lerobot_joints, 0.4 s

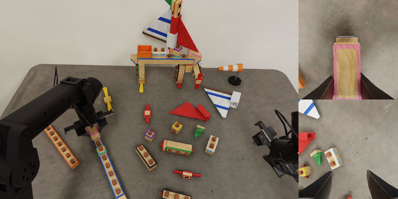R joints -6 63 60 -56 -4 52, 274 -320 182, 48 2 -87, -74 -53 -42, 44. L joints -13 118 97 -68 1 -42, 384 214 68, -2 -1 -100, 49 -87 0, 31. Camera 6 11 716, 65 0 -76, 2 -100 1
{"right_j1.pos": -6.2, "right_j2.pos": 63.0, "right_j3.pos": 60.3, "right_j4.pos": -55.8, "right_j5.pos": -4.5, "right_j6.pos": 52.2, "right_grip.pos": 50, "left_j1.pos": -12.7, "left_j2.pos": 117.7, "left_j3.pos": 96.8, "left_j4.pos": -67.9, "left_j5.pos": 0.5, "left_j6.pos": -41.8, "left_grip.pos": 35}

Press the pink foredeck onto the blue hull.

{"right_j1.pos": -6.2, "right_j2.pos": 63.0, "right_j3.pos": 60.3, "right_j4.pos": -55.8, "right_j5.pos": -4.5, "right_j6.pos": 52.2, "right_grip.pos": 51, "left_j1.pos": -12.7, "left_j2.pos": 117.6, "left_j3.pos": 96.8, "left_j4.pos": -67.6, "left_j5.pos": -0.1, "left_j6.pos": -41.8, "left_grip.pos": 0}
